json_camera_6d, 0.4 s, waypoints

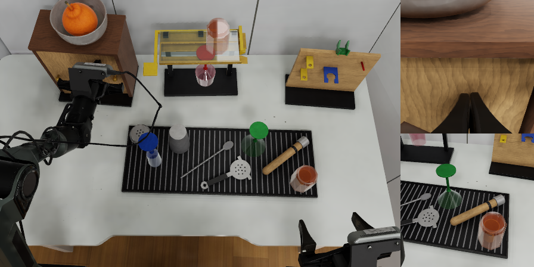R 252 175 714, -11 -60 79, 99 -12 5, 100. L -269 -178 961, 9 -81 58, 100 8 -3, 0. Camera 1001, 0 -39 -92
{"right": {"position": [0.252, 0.175, 0.714], "rotation": [-0.066, -0.789, -0.610, 0.991, -0.121, 0.049], "gripper": 0.100}, "left": {"position": [-0.269, -0.178, 0.961], "rotation": [0.022, -0.579, -0.815, 0.996, 0.083, -0.032], "gripper": 0.000}}

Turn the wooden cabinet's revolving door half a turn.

{"right": {"position": [0.252, 0.175, 0.714], "rotation": [-0.066, -0.789, -0.610, 0.991, -0.121, 0.049], "gripper": 0.100}, "left": {"position": [-0.265, -0.210, 0.972], "rotation": [0.025, -0.574, -0.818, 0.996, 0.084, -0.029], "gripper": 0.000}}
